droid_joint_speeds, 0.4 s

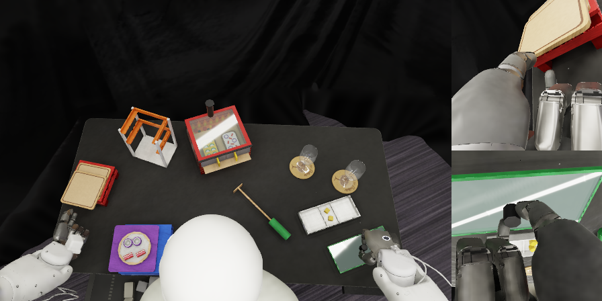R joints 100 -105 -42 113 -108 4 -18, 296 -443 51, -1 1 -100, -91 41 1, 18, tips -47 -85 196, -45 -110 195, -28 -76 99, -8 -78 93, 10 -84 81. L joints 105 -82 -73 96 73 4 15, 372 518 73, 100 -6 -7, -7 1 -100, 24, tips -43 83 198, -41 115 198, -19 77 101, 2 79 94, 20 86 84. Camera 63 -15 1165, 46 2 -89, 4 -100 -1

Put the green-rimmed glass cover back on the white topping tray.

[0.06, 0.22, -0.03, -0.01, 0.11, -0.02, -0.13, 1.00, 0.000, 0.000, 0.000, 0.000, 0.000, 0.000, 0.000, 0.000, 0.000, 0.000, 0.000, 0.000, 0.000, 0.000, 0.000, 0.00, 0.00, 0.00, 0.00, 0.00, 0.00, 0.00, 0.72, 0.000, 0.000, 0.000, 0.000, 0.000, 0.000, 0.000, 0.000, 0.000, 0.000, 0.000, 0.000, 0.000, 0.000, 0.000]
